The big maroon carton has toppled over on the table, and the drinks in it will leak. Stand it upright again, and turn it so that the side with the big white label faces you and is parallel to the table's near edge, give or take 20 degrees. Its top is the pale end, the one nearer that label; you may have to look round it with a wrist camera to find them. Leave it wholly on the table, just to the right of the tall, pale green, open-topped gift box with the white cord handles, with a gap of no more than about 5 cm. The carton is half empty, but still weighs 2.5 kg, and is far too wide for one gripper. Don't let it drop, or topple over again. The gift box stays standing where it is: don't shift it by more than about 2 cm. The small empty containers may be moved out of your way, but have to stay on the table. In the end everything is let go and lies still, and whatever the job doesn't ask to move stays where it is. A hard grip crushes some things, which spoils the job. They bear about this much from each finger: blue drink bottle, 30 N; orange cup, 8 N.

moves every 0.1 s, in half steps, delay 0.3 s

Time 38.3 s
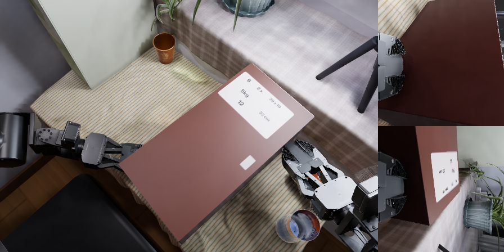C565 R558646304462530587591497541000e520600196 L476675302596525488487500401000e354604296

R499496517 L516492473499506498500
R499496517 L517492474500506497500
R499496517501496502500 L517492474499506496500
R498496515 L517492474497506497500
R496496517503496503500 L517492477499506498500
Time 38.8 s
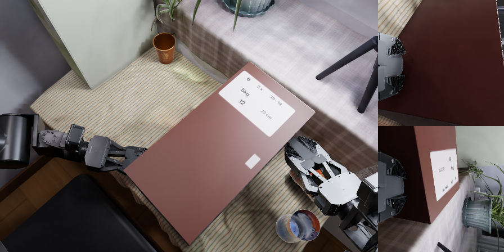C565 R560646306461530587591498542000e522600201 L479675299596526486485501401000e355605296

R496496517 L517492477499506498500
R497496518 L517490477499506498500
R497496518501496502500 L517490477499506498500
R499496514 L515492481500506497500
R499498511 L512494484
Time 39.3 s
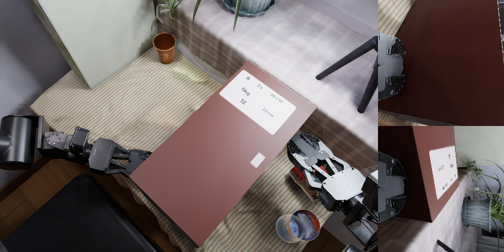C565 R562646308459529587590500543000e523599205 L481675297595526484483500401000e357606296

R503498503 L502498493
R507498496 L493502501
R515498490 L487502506
R518498487 L484502512
R515498492 L486500512
